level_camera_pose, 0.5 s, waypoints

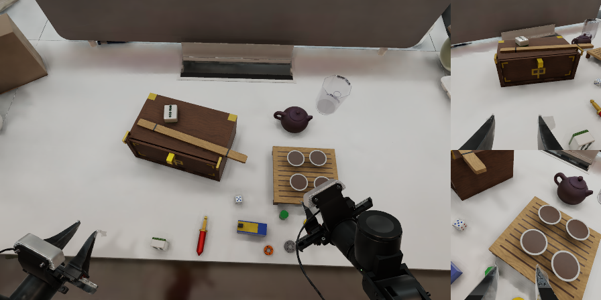R 195 620 174, -32 57 75, 86 -15 48, 35. L -275 583 102, 40 24 88, 91 4 -42, 37. Camera 750, 0 90 44, 100 0 0
R549655293468557575586485548035 L431646276540524588591504458037

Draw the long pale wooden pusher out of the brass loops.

R521649316449580532547495588034 L435669275570519568570500428036
